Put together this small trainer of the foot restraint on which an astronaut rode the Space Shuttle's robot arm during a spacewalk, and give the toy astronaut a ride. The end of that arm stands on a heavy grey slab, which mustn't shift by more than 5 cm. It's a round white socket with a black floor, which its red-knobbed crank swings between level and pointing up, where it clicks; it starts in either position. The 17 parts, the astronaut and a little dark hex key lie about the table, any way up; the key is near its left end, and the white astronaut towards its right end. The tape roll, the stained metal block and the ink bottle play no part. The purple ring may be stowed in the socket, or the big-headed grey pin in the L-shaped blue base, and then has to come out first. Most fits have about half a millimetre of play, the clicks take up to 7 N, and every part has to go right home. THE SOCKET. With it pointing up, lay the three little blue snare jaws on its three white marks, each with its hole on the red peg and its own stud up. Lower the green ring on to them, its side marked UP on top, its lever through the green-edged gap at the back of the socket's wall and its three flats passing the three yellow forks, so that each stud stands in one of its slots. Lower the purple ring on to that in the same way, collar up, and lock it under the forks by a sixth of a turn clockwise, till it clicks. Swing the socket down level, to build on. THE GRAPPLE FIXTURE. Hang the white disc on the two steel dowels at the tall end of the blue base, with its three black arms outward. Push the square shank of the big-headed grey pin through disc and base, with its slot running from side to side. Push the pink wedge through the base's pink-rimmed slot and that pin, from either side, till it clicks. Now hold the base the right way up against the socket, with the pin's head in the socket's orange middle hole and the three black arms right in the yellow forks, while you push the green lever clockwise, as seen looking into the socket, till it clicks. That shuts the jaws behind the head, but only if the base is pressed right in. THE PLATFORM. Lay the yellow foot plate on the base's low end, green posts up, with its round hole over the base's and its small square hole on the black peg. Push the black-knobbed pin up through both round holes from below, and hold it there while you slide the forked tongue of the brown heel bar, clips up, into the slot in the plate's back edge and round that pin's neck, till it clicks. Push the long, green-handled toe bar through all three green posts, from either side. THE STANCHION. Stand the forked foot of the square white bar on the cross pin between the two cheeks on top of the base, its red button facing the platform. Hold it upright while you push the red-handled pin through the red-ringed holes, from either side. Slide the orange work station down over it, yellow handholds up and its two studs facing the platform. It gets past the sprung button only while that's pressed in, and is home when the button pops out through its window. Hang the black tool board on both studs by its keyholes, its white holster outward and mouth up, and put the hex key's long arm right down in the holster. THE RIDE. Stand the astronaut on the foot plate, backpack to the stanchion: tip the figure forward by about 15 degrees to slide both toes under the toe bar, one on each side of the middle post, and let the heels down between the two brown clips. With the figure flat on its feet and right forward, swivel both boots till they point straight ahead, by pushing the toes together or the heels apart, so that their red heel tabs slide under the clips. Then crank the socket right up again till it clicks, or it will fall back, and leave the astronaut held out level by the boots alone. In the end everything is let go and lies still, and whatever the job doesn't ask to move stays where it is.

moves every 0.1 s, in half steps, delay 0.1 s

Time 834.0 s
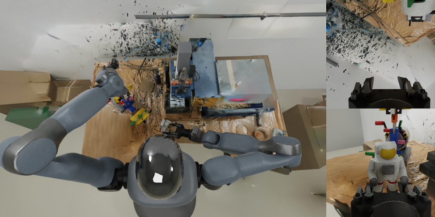C569 R502784326415541534539503592052e638704275 L430702393471558576421531447055e412620263

hold
Re504518476
Re506536453
Re506544441
R504504498e503548440
R508510493e501548434
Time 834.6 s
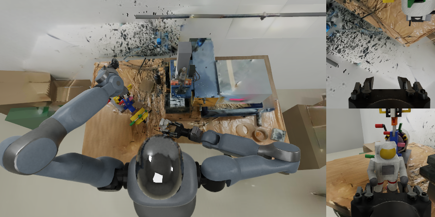C569 R501782328415539535539503592052e639711268 L430702393471558576421531447055e412620264

R511514491498498494490e498554426
R511516489498498494490e493564414
R509514491e488578399
R513514493e481590383
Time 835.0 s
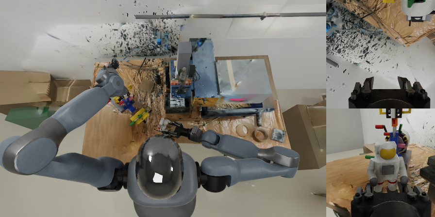C569 R500782327414539534538503592052e638715265 L430702393471558576421531447055e412620264

R518516495e474602366
R522518496498502494490e466612350
R528520500498504494490e457622337
R534522501497506492490e448628321
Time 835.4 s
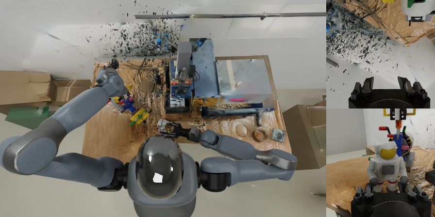C569 R497781326413538532535503593052e638720262 L430702393471558576421531447055e412620264

R542526505495508492490e437636308
R551528508495510490490e426640297
R559532511495512488490e415644288
R567536515493514488490e403646279
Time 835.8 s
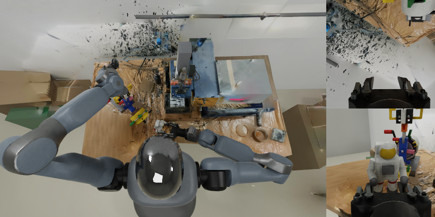C569 R493779324411535529531502595052e635729257 L430702393471558576421531447055e412620264

R576542518493518487490e390646272
R584546522491520485490e378644267
R592552523489522485490e368642265
R598556525489524483490e355638264
